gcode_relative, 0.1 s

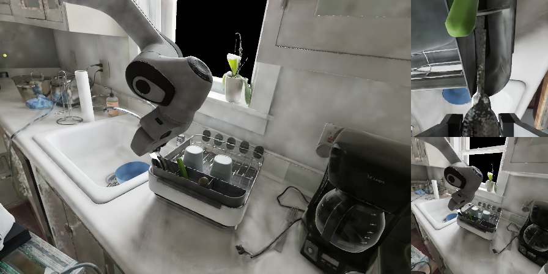R 336 -285 197, 14 47 -87, -98 16 -7, 33. Camera -109 -597 496, 85 31 -43, 39 -91 12

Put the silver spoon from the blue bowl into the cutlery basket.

G91 G1 X-0.1 Y-1.2 Z-6.1 A0.0 B0.0 C0.0 S30.1
